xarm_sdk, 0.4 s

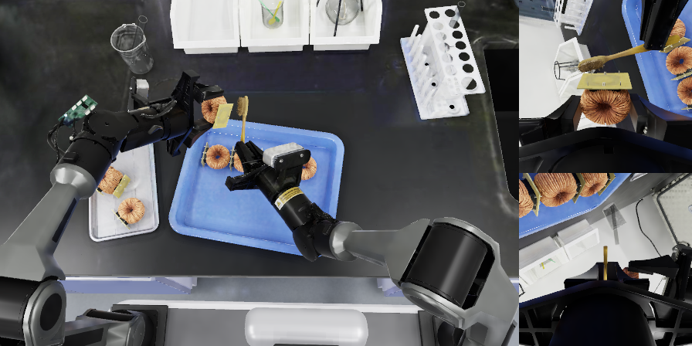R 329 84 144, 80 58 -16, -43 74 51, 4. L 383 144 206, 57 -58 -59, -49 34 -80, 53. Camera 2 4 856, 36 7 -93, 2 -100 -7
right.set_servo_cartesian([328.6, 84.1, 144.1, 107.5, 57.9, 140.7])
right.set_gripper_position(37)
left.set_servo_cartesian([383.2, 144.5, 206.1, -126.3, -5.3, -131.7])
left.set_gripper_position(526)

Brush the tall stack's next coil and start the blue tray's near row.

right.set_servo_cartesian([328.5, 83.9, 144.2, 107.5, 57.9, 140.7])
right.set_gripper_position(0)
left.set_servo_cartesian([386.7, 141.8, 222.0, -123.5, -6.1, -130.8])
left.set_gripper_position(126)
